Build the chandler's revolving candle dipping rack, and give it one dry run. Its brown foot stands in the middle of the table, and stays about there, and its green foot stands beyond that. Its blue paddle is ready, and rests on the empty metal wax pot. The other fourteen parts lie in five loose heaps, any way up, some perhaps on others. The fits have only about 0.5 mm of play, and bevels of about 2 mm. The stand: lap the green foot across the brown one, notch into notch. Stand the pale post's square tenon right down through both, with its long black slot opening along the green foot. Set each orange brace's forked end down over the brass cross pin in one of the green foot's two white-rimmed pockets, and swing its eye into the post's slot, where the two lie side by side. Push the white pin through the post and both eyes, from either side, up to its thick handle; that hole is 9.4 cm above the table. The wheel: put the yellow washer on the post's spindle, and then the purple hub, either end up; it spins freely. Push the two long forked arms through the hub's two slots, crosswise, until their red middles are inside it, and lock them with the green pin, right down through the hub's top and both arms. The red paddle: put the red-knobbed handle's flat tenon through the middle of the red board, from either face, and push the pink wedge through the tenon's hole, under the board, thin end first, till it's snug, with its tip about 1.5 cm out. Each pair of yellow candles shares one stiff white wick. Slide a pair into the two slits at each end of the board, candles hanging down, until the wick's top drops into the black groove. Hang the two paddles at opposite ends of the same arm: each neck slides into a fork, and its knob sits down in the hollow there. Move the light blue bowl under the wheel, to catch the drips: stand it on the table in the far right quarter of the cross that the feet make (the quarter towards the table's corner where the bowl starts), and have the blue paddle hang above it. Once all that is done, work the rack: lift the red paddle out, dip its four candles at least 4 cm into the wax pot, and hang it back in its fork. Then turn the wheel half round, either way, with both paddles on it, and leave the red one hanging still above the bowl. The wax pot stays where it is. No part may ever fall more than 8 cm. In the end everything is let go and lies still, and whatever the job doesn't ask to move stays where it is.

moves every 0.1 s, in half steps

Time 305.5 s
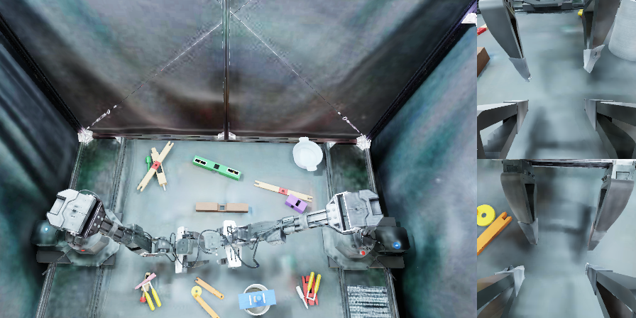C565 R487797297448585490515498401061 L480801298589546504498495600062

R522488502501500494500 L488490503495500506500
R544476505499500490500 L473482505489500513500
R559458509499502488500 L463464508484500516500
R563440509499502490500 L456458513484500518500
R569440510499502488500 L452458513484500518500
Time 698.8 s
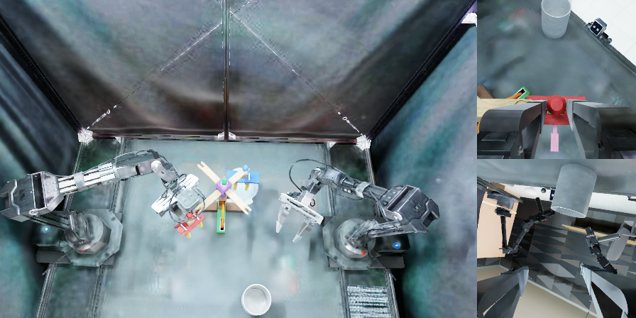C565 R544761301451531418413473542051 L468749315536581455569509572019

R567480512543488495500 L505510511
R561478513545488495500 L506508505
R557476516547488497500 L506506503
R555476516547486495500 L504506500
R552476518547488495500 L504504502
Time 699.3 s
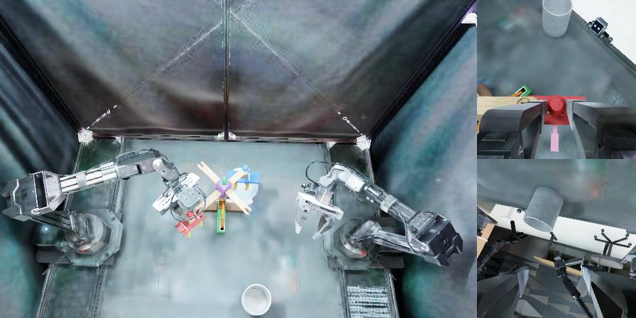C565 R559757302463558428408467521051 L468750315536581454569510572019

R548476519545488495500 L504504502
R548476517545488495500 L502502502
R544476517545488495500
R540474517545488495500
R534476516545486495500
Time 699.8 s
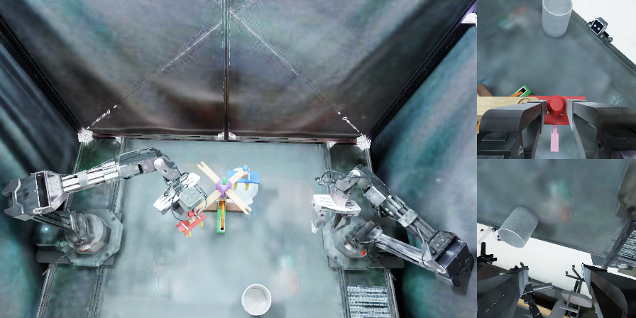C565 R571753304473581447405468499051 L468750316536581454569510572019

R528478517545486497500
R520480518545486497500
R514480518547486495500
R502484518547486497500
R494486517545484497500
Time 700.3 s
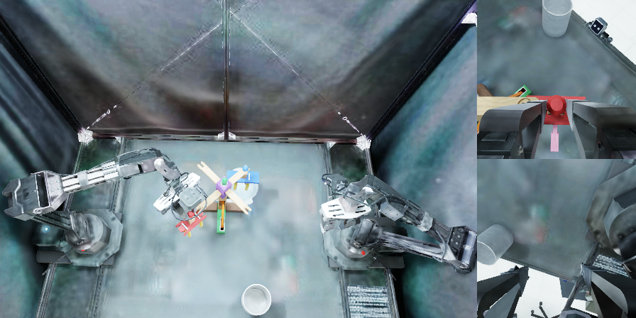C565 R577751306483594471405477480051 L468750316536581454569511572019

R480488520544486499500
R470488519542486501500
R470490515530490501500
R470492513518496502500
R469492511512500503500
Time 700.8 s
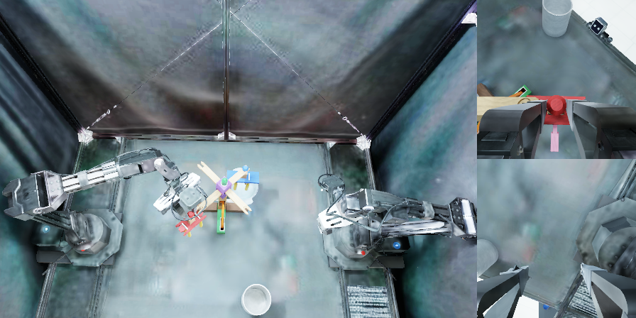C565 R575751308488599495407486466051 L468750316536581454569511572019

R467492508510500503500
R467494506508498503500
R467494506508498503500
R471492507508500505500
R477490506506502505500
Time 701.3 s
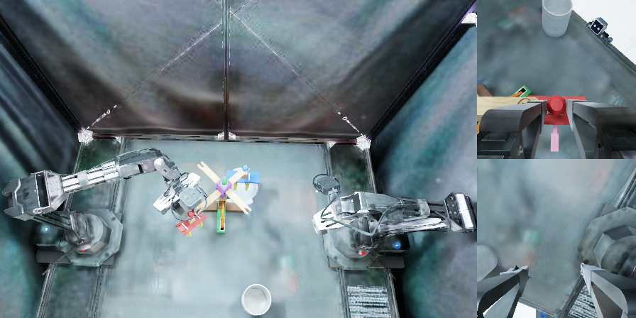C565 R572752309488599499408489463051 L468750316536581454569511572019

R481490504
R482490502
R481492504
R482492502
R488494503
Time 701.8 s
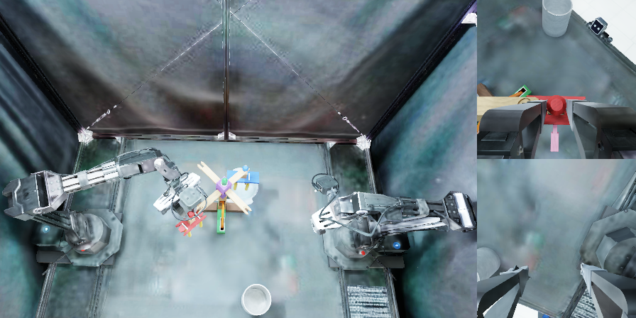C565 R570751309487599500408488464051 L468750316536581454569511572019

R492496501
R496496500
hold
hold
hold
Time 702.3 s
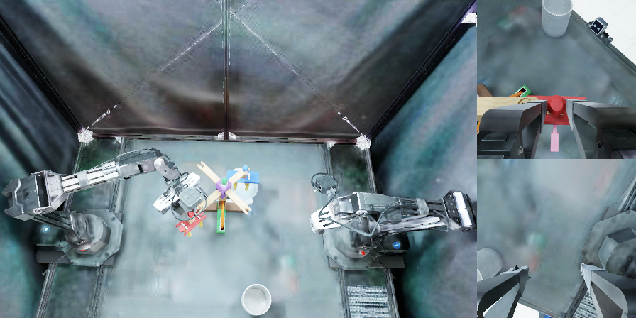C565 R569750309486599501408488464051 L468750316536581454569511572019

hold
hold
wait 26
L506502503
L509504507
L513504511
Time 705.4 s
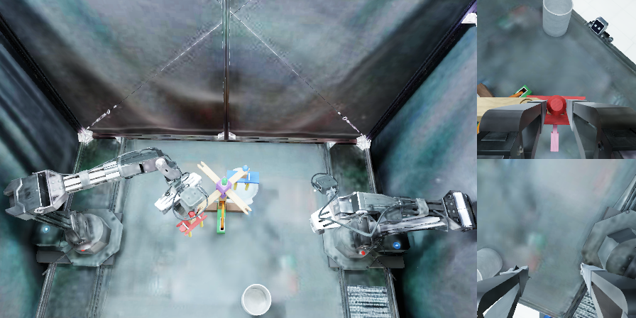C565 R569750309486599501408488464051 L469751316535581454569511572019

L509500509
L506498505
hold
hold
hold
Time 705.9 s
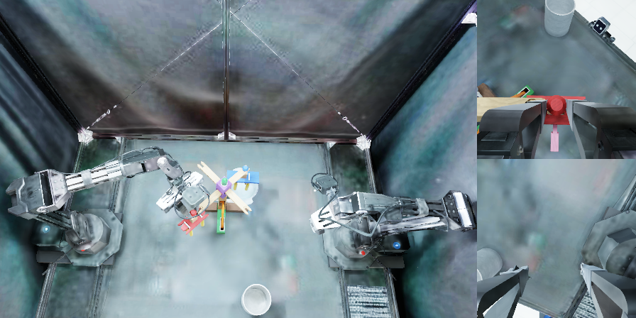C565 R569750309486599501408488464051 L470751317535581454569511572019

hold
hold
hold
hold
hold
